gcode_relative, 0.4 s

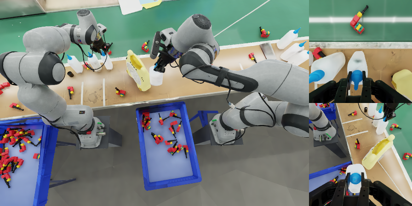R 222 2 451, 8 42 -90, 98 -20 -1, 28. L 513 384 181, 0 0 -100, 11 -99 0, 27. Camera -221 25 1179, 32 -1 -95, -3 -100 0

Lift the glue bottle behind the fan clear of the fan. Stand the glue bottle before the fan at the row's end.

T1 G91 G1 X0.0 Y0.0 Z8.4 A0.1 B-0.2 C0.2 S0.0
T2 G91 G1 X0.0 Y0.0 Z0.0 A0.0 B0.0 C0.0 S0.0
